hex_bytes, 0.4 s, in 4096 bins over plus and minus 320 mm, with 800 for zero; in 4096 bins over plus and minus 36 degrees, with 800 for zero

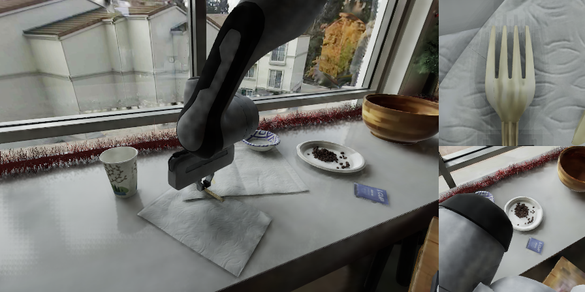R -33 379 503, 0 100 -3, 70 2 71, 8. Camera 405, 1 46 89, 100 -2 0

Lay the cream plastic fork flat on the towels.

7FE8008007FB80380BF21
